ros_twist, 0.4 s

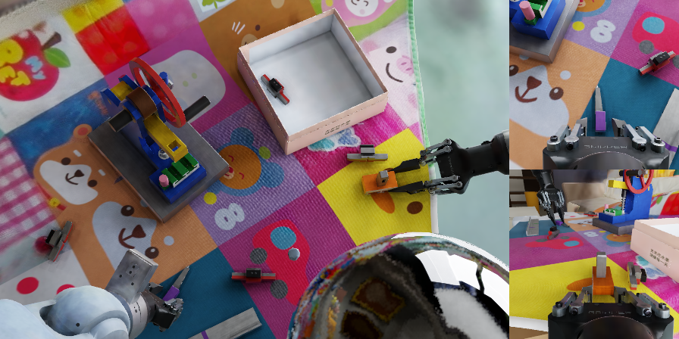R 344 -300 7, 26 90 -35, 96 -28 1, 30. L 311 119 12, 22 -33 -92, -83 -56 0, 36. Camera 33 93 1113, 35 -15 -92, -40 -92 0

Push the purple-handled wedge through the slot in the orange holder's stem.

right_twist: {linear: {x: 0.000, y: 0.000, z: 0.000}, angular: {x: 0.00, y: 0.00, z: 0.00}}
right_gripper: {position: 0.000}
left_twist: {linear: {x: 0.000, y: -0.001, z: 0.000}, angular: {x: 0.00, y: -0.01, z: -0.01}}
left_gripper: {position: 0.000}
